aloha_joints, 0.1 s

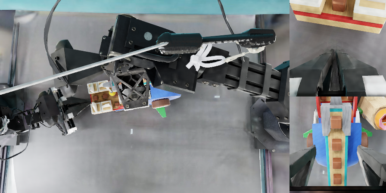R joints -11 29 -46 0 107 -21, 86 4 269, 0 1 -100, 98 18 0, 52. L joints -12 20 75 -35 -78 -4, 47 174 19, 35 -79 -50, -91 -41 1, 0. Camera -13 -23 721, 12 0 -99, 2 -100 0
[-0.215, 0.352, 1.308, -0.608, -1.370, -0.063, 0.00, -0.184, 0.499, -0.802, 0.004, 1.865, -0.366, 0.78]

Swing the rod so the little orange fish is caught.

[-0.215, 0.352, 1.308, -0.608, -1.370, -0.064, 0.00, -0.185, 0.490, -0.754, 0.006, 1.832, -0.376, 0.80]
